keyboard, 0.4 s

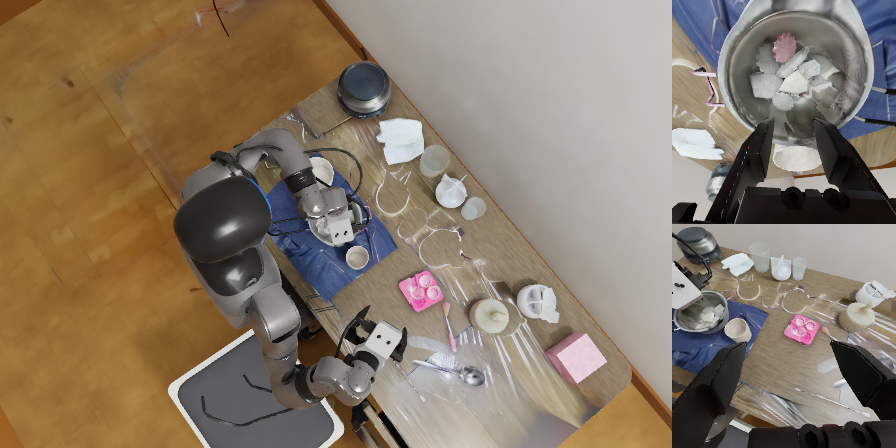R 101 977 2, 41 58 70, 85 3 -52, 82. L -10 1100 269, -3 99 13, -97 0 -26, 39. Camera 1182, 0 98 21, 100 0 0

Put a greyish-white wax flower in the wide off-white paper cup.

L> d3 f8 w1 i2 e2
